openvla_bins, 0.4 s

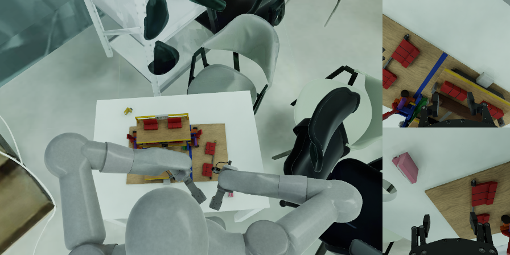R 141 194 1239, 5 7 100, -96 -28 7, 66. L -39 190 1196, 3 23 97, -79 60 -12, 47. Camera 1278, -1 -40 -92

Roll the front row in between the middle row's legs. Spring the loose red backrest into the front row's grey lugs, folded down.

90 118 140 154 138 103 240 111 139 134 143 128 165 168
